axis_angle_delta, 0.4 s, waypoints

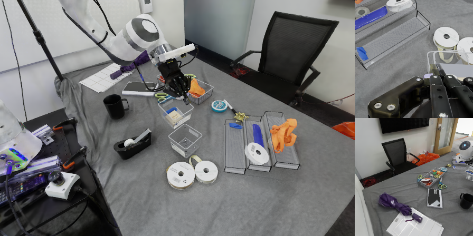R 598 -268 188, 6 -72 -69, -100 -9 2, 3. Camera 266 -730 624, 39 63 -68, 82 -57 -5

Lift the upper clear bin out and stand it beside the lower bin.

position: -0.9 2.3 -0.1; rotation: 0.22 -0.62 -0.75 32.4; gripper: 0.0
